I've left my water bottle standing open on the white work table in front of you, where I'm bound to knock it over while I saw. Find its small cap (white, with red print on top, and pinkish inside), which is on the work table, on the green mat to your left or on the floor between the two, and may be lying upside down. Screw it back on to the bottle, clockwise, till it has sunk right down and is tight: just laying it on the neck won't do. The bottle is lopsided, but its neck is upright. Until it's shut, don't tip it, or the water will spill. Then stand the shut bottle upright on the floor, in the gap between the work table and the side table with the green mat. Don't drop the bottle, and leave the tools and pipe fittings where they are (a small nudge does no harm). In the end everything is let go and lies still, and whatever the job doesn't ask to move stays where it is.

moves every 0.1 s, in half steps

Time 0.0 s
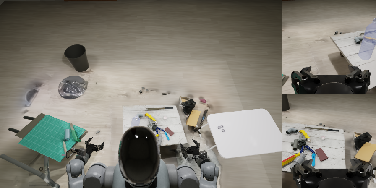C557 R580812349476559577596503527098e571772206 L416811353524559577596499471097e428775210

R490502521493492493460
R481506543488482488460
R463502575483468479464e794380600
R457508588474462471483e874274686
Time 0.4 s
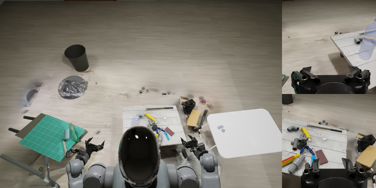C557 R578811357474564573594499534058e589770212 L416811353524559577596499471097e428775210

R442526594464450462494e856222795
R433532608459444457500e771224878
R431534620455440452500e676202937
R433534631454438448500e566180965
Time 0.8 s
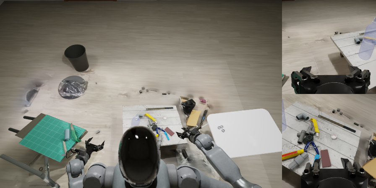C557 R568814372468579552581495558053e633732256 L416811353524559577596499471097e428775210

R442530640455438444500e462186958
R444524653457438440500e371220933
R438520664459436440500e296270894
R427518668461436445500e243330846
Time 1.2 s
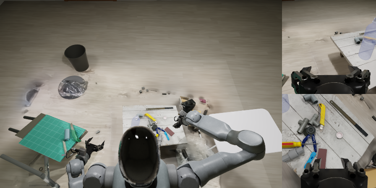C557 R563819388478595523560494580053e624699311 L416811353524559577596499471097e428775210

R421526669464438449500e211398794
R418536663467440454500e200466742
R437560621479456466500e268524664
R462576579491474478500e355558593
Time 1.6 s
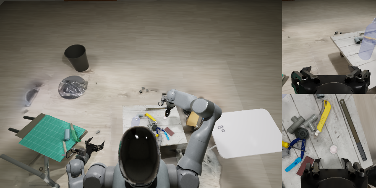C557 R550828411497600500531500595053e584691349 L416811353524559577596499471097e428775210

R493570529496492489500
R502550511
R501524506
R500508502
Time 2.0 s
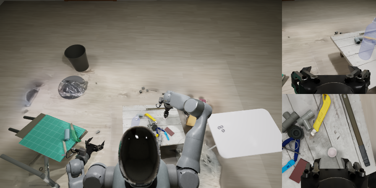C557 R550837413500600499529501596053e577699354 L416811353524559577596499471097e428775210

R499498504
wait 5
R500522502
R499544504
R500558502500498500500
